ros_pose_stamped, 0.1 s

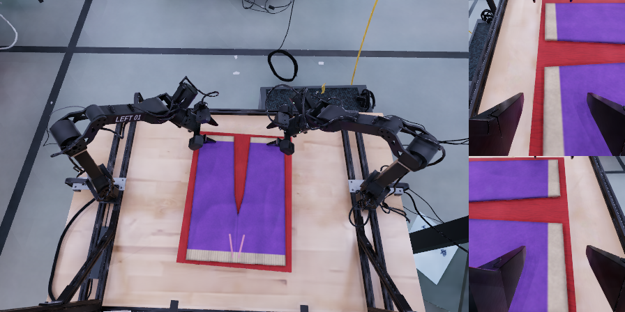R 201 -115 123, 1 73 -69, 100 -3 -2, 63. L 208 83 123, -3 -73 -69, -100 3 2, 64. Camera -274 -15 1020, 40 2 -92, 3 -100 -1
right_pose: {position: {x: 0.2010, y: -0.1153, z: 0.1225}, orientation: {x: -0.661, y: -0.637, z: -0.278, w: 0.282}}
right_gripper: {position: 0.0633}
left_pose: {position: {x: 0.2083, y: 0.0828, z: 0.1226}, orientation: {x: 0.644, y: -0.655, z: 0.269, w: 0.289}}
left_gripper: {position: 0.0640}

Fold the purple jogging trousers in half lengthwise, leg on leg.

right_pose: {position: {x: 0.2025, y: -0.1148, z: 0.1192}, orientation: {x: -0.662, y: -0.637, z: -0.277, w: 0.282}}
right_gripper: {position: 0.0619}
left_pose: {position: {x: 0.2094, y: 0.0822, z: 0.1200}, orientation: {x: 0.646, y: -0.653, z: 0.270, w: 0.288}}
left_gripper: {position: 0.0619}
